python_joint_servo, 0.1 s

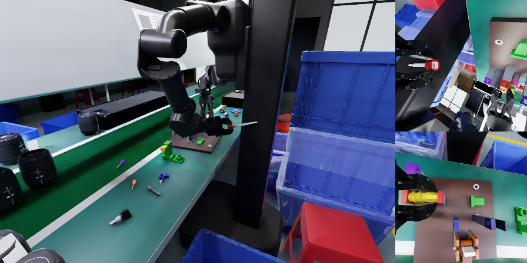R joints 0 -38 65 -133 56 66 80, 120 -70 112, -18 23 -96, 98 12 -16, 24. L joints -17 78 -100 -111 100 26 -34, -83 135 175, -27 -92 -29, 34 -37 86, 26. Camera -341 1039 533, 40 -83 -38, -90 -43 0
right.servo_j([-0.007, -0.659, 1.142, -2.315, 0.979, 1.144, 1.396])
right.gripper.move(0.024)
left.servo_j([-0.297, 1.359, -1.745, -1.939, 1.751, 0.450, -0.600])
left.gripper.move(0.026)

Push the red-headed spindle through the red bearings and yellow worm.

right.gripper.move(0.000)
left.servo_j([-0.249, 1.292, -1.738, -1.829, 1.989, 0.360, -0.666])
left.gripper.move(0.000)
